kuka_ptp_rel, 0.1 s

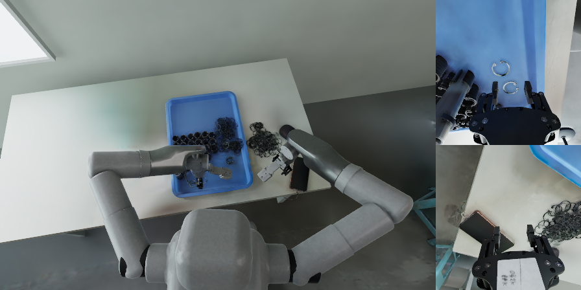R joints 118 54 -132 -106 12 3 67, 379 -258 126, 0 0 -100, 77 64 0, 44. L joints -98 28 118 -108 -61 62 -27, 331 89 60, 0 -1 -100, -100 0 0, 43. Camera 24 -5 1199, 39 2 -92, 3 -100 -1

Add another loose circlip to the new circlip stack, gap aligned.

R: PTP_REL {A1 0.04, A2 0.08, A3 -0.03, A4 -0.08, A5 -0.03, A6 0.05, A7 0.01}
R: GRIP(42.8)
L: PTP_REL {A1 -0.10, A2 -0.32, A3 0.04, A4 0.33, A5 0.06, A6 -0.03, A7 -0.07}
L: GRIP(43.2)
